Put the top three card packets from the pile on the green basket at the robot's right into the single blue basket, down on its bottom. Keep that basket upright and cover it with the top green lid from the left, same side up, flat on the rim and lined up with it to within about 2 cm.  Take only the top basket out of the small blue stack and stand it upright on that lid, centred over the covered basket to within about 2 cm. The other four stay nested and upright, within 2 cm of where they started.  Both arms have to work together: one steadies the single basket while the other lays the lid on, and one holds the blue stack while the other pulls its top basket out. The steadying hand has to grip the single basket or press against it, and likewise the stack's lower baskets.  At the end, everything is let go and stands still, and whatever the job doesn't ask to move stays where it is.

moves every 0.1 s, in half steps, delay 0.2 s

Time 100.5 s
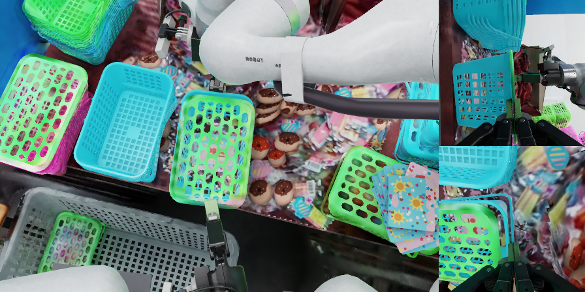C574 R501717345497598483514518597000e581603281 L496715288481499598499400499004e468613175

R506508487
R506508487 L496500503
R506508487 L494500503
R506508487 L492500501
R506508487 L488500502
R506508487 L488500502
R506508487 L490500502
R506508487 L490500502
R506508487 L490500502
R506508487 L490500502
R506508487 L490500502
R506508487 L492500501
R505508485 L494500501
R507510484
R507510484
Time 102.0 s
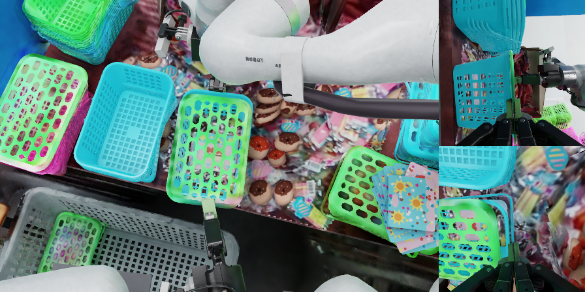C574 R500717346497598483514517598000e581603281 L495715288481499598500400499004e468613175

R507510484
R507510484
R507510484 L504500499
R507510484 L506500501
R507510484 L506500501
R507510484 L509500502
R507508484 L509500502
R507508484 L509500502
R507510484 L509498502
R507510484 L509498502
R507508484 L509498502
R507508484 L509498502
R507508484 L509498502
R507510484 L508498500
R507510482 L508498500
R507510482 L508498500
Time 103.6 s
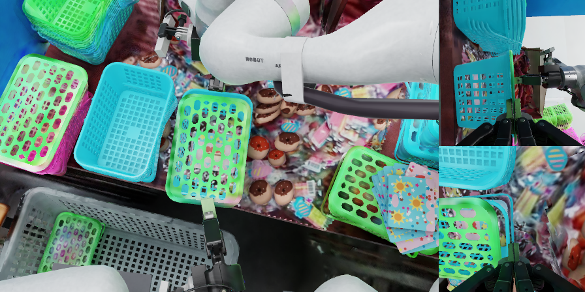C574 R500717346497599483514517598000e582603281 L494715288480499598499400499004e468613175

R507510482 L508498500
R507510482 L511498502
R507510482 L513498502
R507510482 L515498501
R507510482 L513498502
R509510482 L513498502
R509510482 L511498502
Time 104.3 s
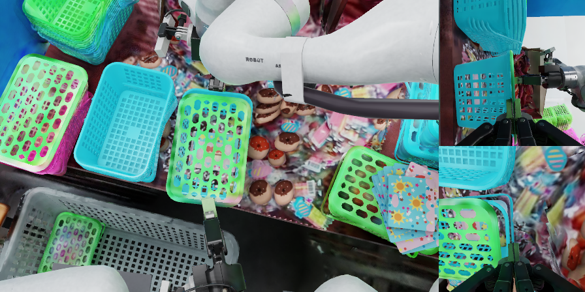C574 R500717346497599483514517598000e582603281 L495715288480500598499400500004e468613175

R509510482 L511498502
R509510482 L511498502
R509510482 L511498502
R509510482 L511498502
R509510482 L510498500
R509510482 L508498500
R509510482 L504500501
R509510482
R509510482
